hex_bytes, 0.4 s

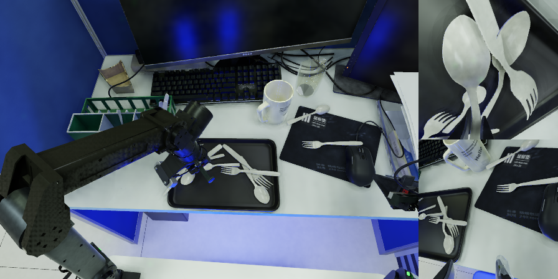R 295 520 190, -40 59 70, 87 48 10, 30. L -88 664 310, 12 98 16, -56 -7 83, 10. Camera 723, -8 87 49, 100 9 0

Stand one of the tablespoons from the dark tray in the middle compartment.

800800800800800800A8E7A48027297944977DBFFF
